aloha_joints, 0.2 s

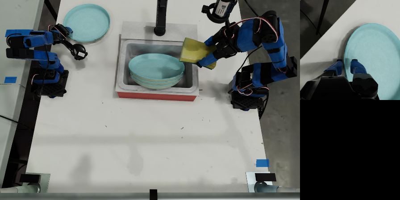R joints 13 -37 -10 98 92, 23 -143 223, 11 62 -77, 98 -17 0, 43. L joints -93 -29 78 0 -45, 200 322 28, 65 2 -76, 54 -72 44, 19. Camera -279 -17 669, 34 1 -94, 7 -100 1
[-1.621, -0.500, 1.360, 0.003, -0.787, 0.16, 0.233, -0.640, -0.172, 1.705, 1.614, 0.38]

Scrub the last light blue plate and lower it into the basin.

[-1.617, -0.437, 1.334, -0.037, -0.784, 0.11, 0.233, -0.640, -0.172, 1.705, 1.614, 0.36]
